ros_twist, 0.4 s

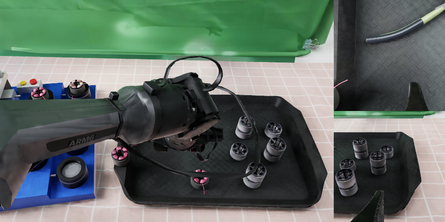R 174 -293 138, 95 2 -31, 3 -100 0, 100. L 345 -3 81, 43 1 -90, 0 -100 -1, 37. Camera 17 28 521, 68 -2 -73, 0 -100 2

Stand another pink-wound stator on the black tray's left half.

right_twist: {linear: {x: 0.000, y: 0.000, z: 0.000}, angular: {x: 0.00, y: 0.00, z: 0.00}}
right_gripper: {position: 0.100}
left_twist: {linear: {x: -0.014, y: 0.147, z: 0.026}, angular: {x: 0.00, y: -0.02, z: -0.22}}
left_gripper: {position: 0.053}
